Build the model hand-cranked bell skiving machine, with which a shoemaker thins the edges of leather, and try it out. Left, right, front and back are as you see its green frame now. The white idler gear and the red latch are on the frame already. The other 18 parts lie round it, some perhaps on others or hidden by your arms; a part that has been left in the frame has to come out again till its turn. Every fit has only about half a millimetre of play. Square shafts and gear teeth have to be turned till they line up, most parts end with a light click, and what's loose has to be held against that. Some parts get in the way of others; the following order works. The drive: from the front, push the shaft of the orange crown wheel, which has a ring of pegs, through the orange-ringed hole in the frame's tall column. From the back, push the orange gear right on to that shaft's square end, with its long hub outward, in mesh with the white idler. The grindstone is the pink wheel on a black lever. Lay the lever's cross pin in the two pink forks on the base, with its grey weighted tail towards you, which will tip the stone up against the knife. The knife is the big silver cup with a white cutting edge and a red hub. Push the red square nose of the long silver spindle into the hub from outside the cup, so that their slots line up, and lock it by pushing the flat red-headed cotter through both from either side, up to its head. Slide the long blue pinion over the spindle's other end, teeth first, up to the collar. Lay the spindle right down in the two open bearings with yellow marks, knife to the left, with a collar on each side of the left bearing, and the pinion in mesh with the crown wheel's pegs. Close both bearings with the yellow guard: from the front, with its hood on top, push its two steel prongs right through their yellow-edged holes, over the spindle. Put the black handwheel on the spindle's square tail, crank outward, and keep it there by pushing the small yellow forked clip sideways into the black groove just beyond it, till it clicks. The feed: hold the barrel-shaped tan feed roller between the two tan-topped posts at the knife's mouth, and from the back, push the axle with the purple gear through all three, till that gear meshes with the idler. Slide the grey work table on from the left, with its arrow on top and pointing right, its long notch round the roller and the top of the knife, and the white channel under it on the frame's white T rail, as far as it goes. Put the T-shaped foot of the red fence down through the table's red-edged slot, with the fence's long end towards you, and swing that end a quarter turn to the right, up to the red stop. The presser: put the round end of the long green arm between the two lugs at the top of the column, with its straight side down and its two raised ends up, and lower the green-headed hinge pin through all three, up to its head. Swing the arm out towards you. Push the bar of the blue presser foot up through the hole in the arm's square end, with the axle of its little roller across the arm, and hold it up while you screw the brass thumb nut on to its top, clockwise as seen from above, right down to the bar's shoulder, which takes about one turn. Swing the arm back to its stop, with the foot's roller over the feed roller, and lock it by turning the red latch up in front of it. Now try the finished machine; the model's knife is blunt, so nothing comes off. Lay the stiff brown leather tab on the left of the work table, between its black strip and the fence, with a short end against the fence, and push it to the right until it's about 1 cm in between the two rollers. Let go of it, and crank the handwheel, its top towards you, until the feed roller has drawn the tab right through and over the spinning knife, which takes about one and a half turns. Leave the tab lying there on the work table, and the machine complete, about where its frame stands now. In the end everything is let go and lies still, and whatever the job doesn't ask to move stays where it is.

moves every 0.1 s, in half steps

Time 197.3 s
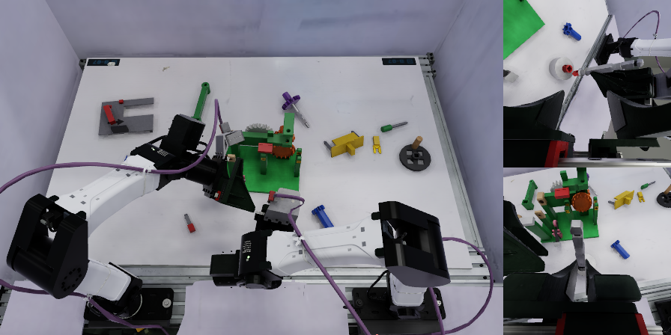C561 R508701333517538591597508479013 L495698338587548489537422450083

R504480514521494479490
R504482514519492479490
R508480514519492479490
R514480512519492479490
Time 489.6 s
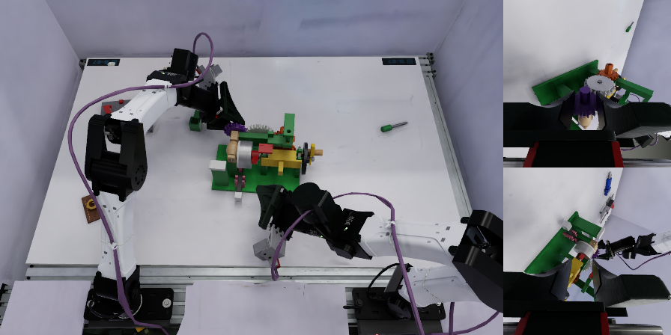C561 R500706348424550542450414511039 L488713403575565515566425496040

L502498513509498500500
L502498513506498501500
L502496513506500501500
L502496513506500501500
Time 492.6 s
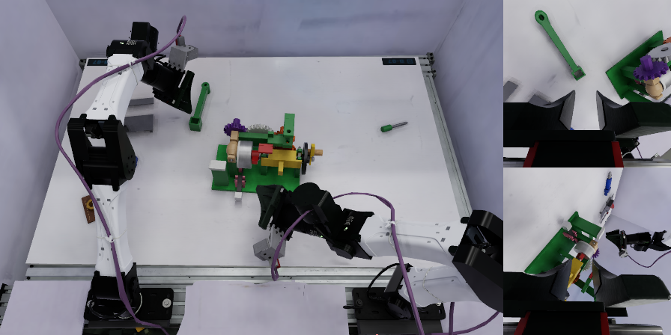C561 R500706347424550542450414511039 L450711416549584523572475436040

L395574491502544545500
L394570493501544544500
L395570491499546543500
L395568491497548542500
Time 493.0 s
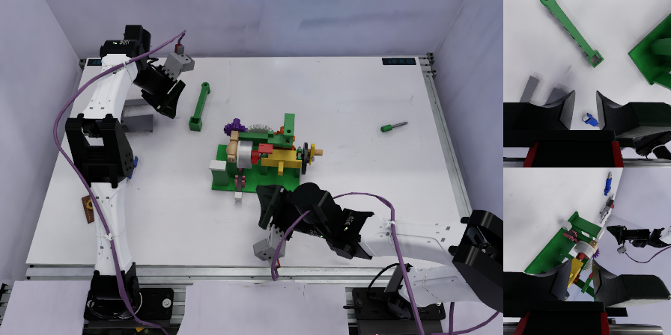C561 R500706347424550542450414511039 L439715417539590520561491421040

L395570487494548540500
L396568485492550539500
L400568483490550538500
L405564481488550537500
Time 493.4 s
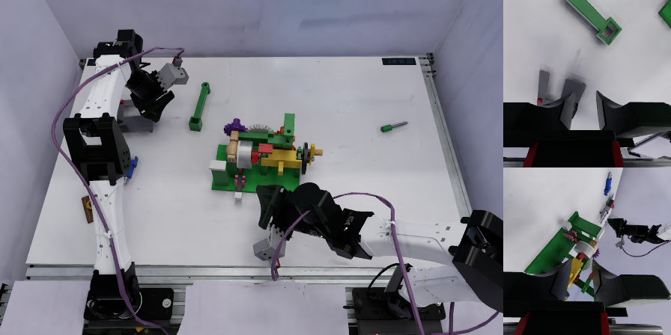C561 R500706347424550542450414511039 L427720417529595516543502410040

L424556480486538529500
L433552481485534526500
L438550479486530522500
L440550476484528521500
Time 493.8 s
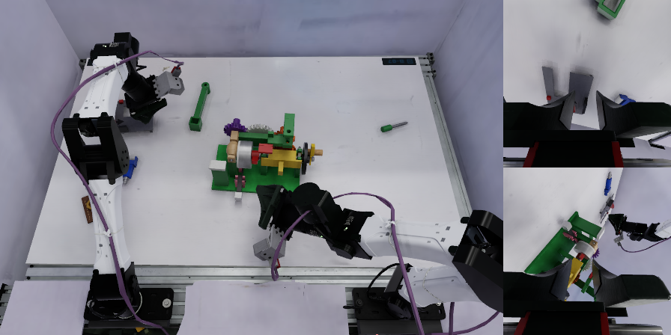C561 R500706347424550542450414511039 L421722418522597513527507404040

L443548475483524518500
L450550474482518515500
L456550473481516514500
L457550474481516514500
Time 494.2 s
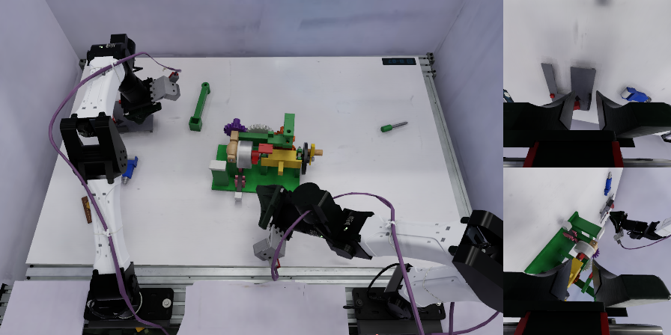C561 R500706347424550542450414511039 L417723417518598511518508402040

L457548474481516514500
L455548475481516514500
L459544475481512513500
L465540476482508511500
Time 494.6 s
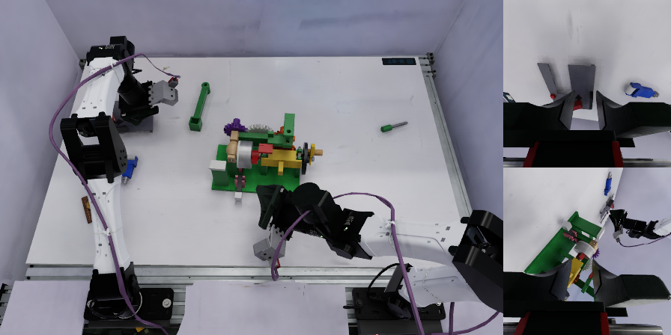C561 R500706347424550542450414511039 L415725417516598509511507401040

L471538474483504509500
L474538476483502506500
L475538475483500506500
L475538475483500506500
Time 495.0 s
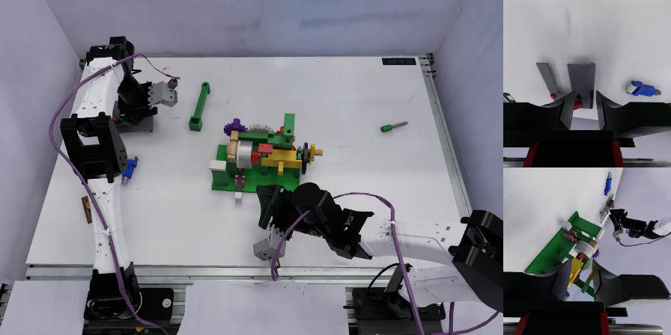C561 R500706347424550542450414511039 L414726417514599508510506401040

L477536476485500506500
L483524481488500505500
L492510489495500502500
L500504491
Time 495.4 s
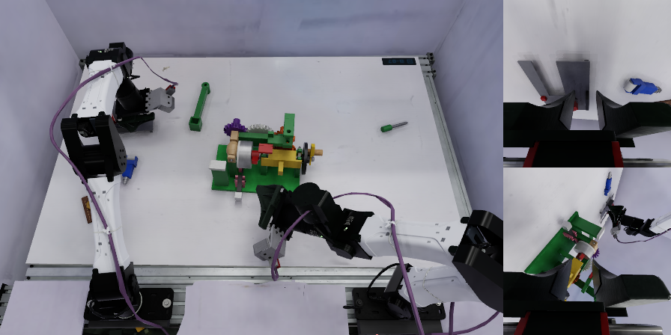C561 R500706347424550542449414511039 L411729414512599502510501400040

L504502497
L504502497
L504500500
L504500500
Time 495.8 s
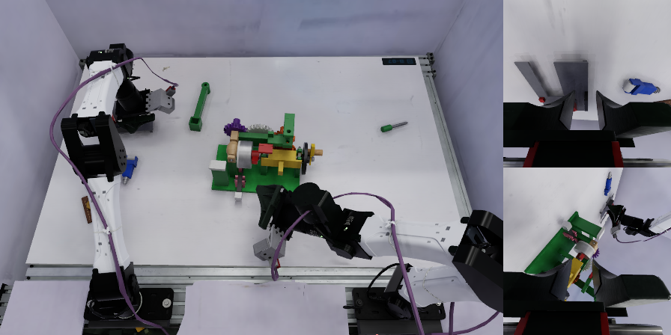C561 R500706347424550542449414511039 L411730414512599501510500400040

L503496502
L503498502
L503496502
L504494505
